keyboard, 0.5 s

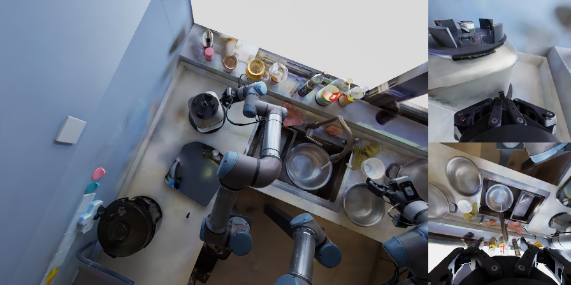R 661 844 -56, 4 88 48, -99 -2 13, 87. L 28 1251 415, -69 72 2, 3 0 100, 0. Camera 1358, -1 99 12, 100 1 0

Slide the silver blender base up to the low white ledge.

L> d6 f5
